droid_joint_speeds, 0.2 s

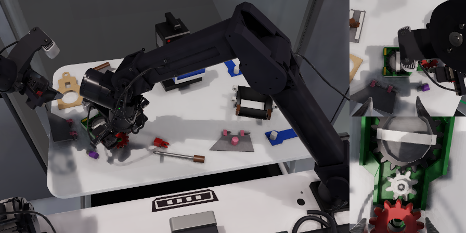R joints 62 129 95 -39 8 22, 252 115 32, 22 17 -96, 61 -79 0, 49. L joints 9 67 57 -57 35 59, 270 234 201, 33 -55 -77, -86 -52 0, 42. Camera -271 78 698, 64 -12 -76, -19 -98 0

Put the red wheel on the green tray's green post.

[0.00, 0.01, -0.03, 0.04, 0.00, 0.00, 0.57, 0.00, 0.00, 0.00, 0.00, 0.00, 0.00, 0.53]
